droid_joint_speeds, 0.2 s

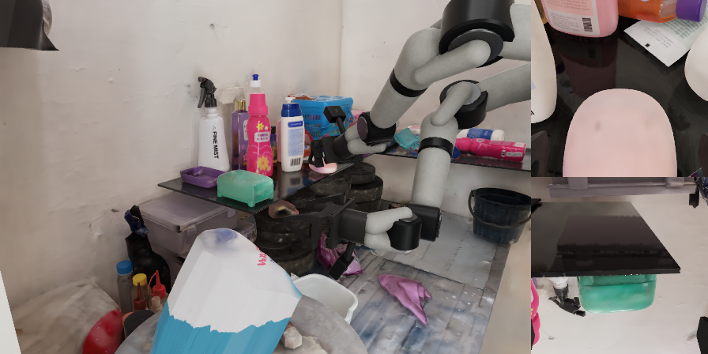R joints -79 -27 -114 -75 -95 43 -95, 422 267 283, 100 9 0, -9 100 0, 89. L joints -105 26 -110 -93 117 -10 12, 523 -8 317, 74 -43 -51, -50 -87 0, 81. Camera 62 841 574, 58 -75 -31, -79 -61 0

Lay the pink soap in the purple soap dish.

[0.00, 0.00, 0.00, 0.00, 0.00, 0.00, 0.00, 0.00, 0.07, -0.06, 0.00, 0.06, -0.01, -0.03, 0.01, 0.10]
